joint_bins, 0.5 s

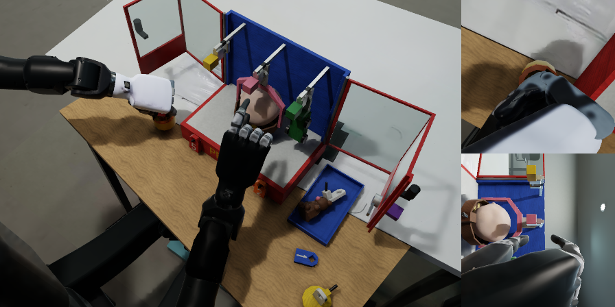R joints -28 -3 19 8 -75 4 -40, 514 -51 255, 83 55 2, -2 0 100, 33, tips -22 104 164, -24 157 181, -27 98 112, -47 103 114, -63 103 107. L joints -50 53 -57 -5 50 -5 -22, 490 201 49, -1 0 -100, 59 -81 0, 19, tips 48 112 157, 49 156 161, 42 111 102, 62 113 95, 78 117 89. Camera 156 -340 821, 40 37 -84, 68 -74 0

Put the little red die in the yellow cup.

128 128 128 128 128 128 128 136 128 128 128 128 128 128 128 128 128 128 128 128 128 128 128 131 128 127 127 131 130 130 0 128 128 128 128 128 128 128 128 128 128 128 128 128 128 128
